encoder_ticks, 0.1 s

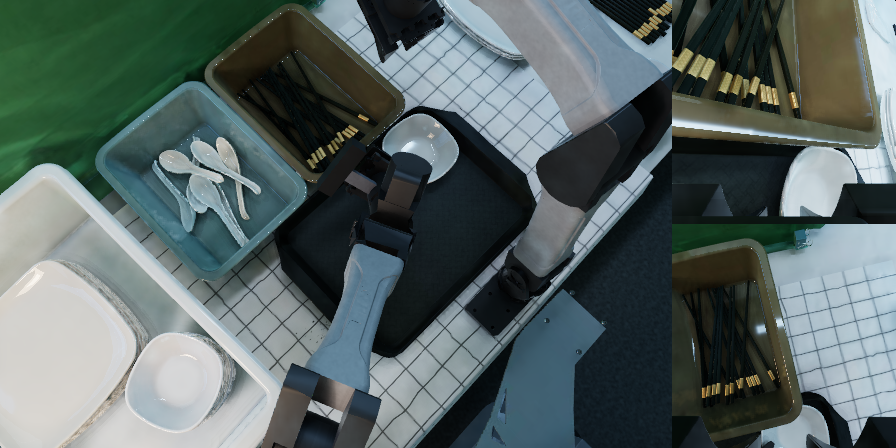R joints -8 107 115 -76 2 6, 379 -349 219, 37 -9 -93, -24 -97 -1, 39. L joints -66 142 110 -8 -19 -69, 283 -287 34, 59 -53 -60, -3 -76 65, 29. Camera 149 3 778, 18 -19 -97, -70 -71 1
1962,3267,3356,1185,2070,2115,39,1302,3661,3304,1952,1837,1265,29

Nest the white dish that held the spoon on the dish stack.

1962,3267,3356,1185,2070,2115,38,1302,3661,3304,1953,1837,1265,28
